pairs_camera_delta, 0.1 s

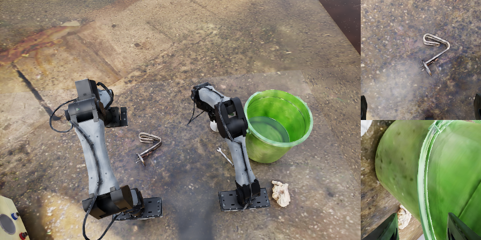R 242 -18 1083, 78 33 53, 60 -63 -49, 45. L -258 0 797, -2 9 100, 99 -10 3, 98. Camera 1161, -2 -51 -86

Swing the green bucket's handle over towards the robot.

R: position x=+29 y=+14 z=+15 rotation rx=-1.7 ry=+1.4 rz=-0.8 grip=-1 | L: position x=+0 y=+0 z=+0
